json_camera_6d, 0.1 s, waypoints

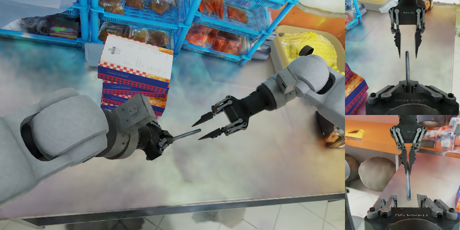R 67 41 627, -89 45 7, -41 -85 33, 35. L -1 57 595, 47 12 87, 39 86 -33, 7. Camera 714, 27 -45 -85
{"right": {"position": [0.067, 0.041, 0.627], "rotation": [-0.206, -0.267, -0.941, -0.408, -0.851, 0.331], "gripper": 0.035}, "left": {"position": [-0.001, 0.057, 0.595], "rotation": [0.789, -0.500, -0.356, 0.394, 0.857, -0.331], "gripper": 0.007}}

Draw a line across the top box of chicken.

{"right": {"position": [0.111, 0.023, 0.638], "rotation": [-0.210, -0.268, -0.940, -0.396, -0.856, 0.332], "gripper": 0.054}, "left": {"position": [-0.048, 0.073, 0.591], "rotation": [0.783, -0.512, -0.354, 0.407, 0.851, -0.331], "gripper": 0.000}}
